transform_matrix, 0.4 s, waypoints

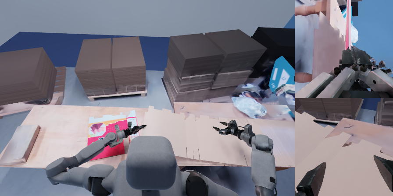R 430 -533 219, 67 47 -57, 57 -82 0, 79. L 435 28 142, 50 -85 -16, -1 -19 98, 2. Camera -88 15 1165, 63 1 -78, 4 -100 2
right matrix: 0.474 0.568 0.672 0.430 0.325 -0.823 0.466 -0.533 0.818 -0.003 -0.575 0.219; gripper: 0.079
left matrix: 0.866 -0.010 0.501 0.435 0.490 -0.192 -0.850 0.028 0.104 0.981 -0.161 0.142; gripper: 0.002

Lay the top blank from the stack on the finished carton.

right matrix: 0.442 0.624 0.644 0.436 0.348 -0.781 0.519 -0.499 0.827 -0.005 -0.562 0.222; gripper: 0.073
left matrix: 0.861 -0.018 0.509 0.434 0.495 -0.206 -0.844 0.079 0.120 0.978 -0.169 0.163; gripper: 0.000
